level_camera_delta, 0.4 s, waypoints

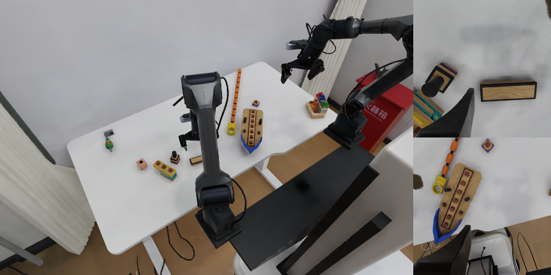R 352 632 834, -13 98 14, 96 8 28, 114. L -35 851 677, -3 100 9, 95 0 31, 107. Camera 932, 0 77 64, 100 0 0

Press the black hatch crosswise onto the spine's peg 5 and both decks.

R502500497498500500501 L508515477490496496499
